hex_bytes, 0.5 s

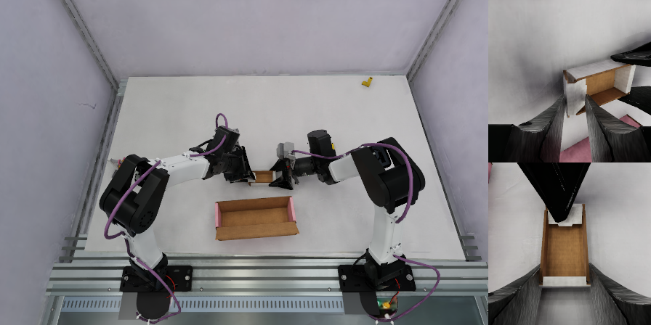R 53 928 476, -95 31 1, 1 0 100, 45. L -19 920 477, 48 80 36, 86 -51 0, 21. Camera 946, -3 87 50, 100 4 0

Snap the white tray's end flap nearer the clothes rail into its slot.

8078127FD7FE7FD80D8D97F78098079097FE86DBFE
